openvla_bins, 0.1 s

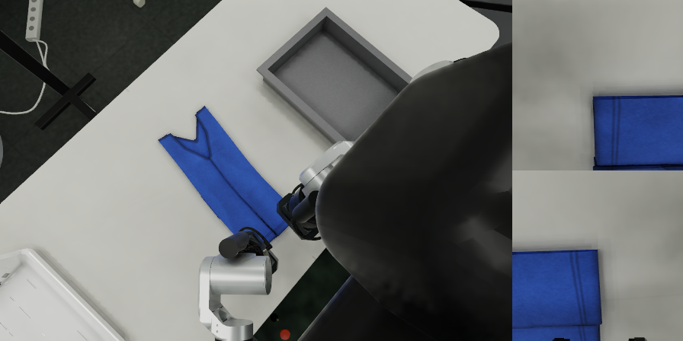R 89 132 849, -20 40 90, 67 73 -17, 32. L 12 196 835, 19 5 98, -67 -73 17, 35. Camera 922, 0 -24 -97

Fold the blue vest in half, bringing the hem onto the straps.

129 127 137 128 129 128 88 127 130 136 127 127 127 103
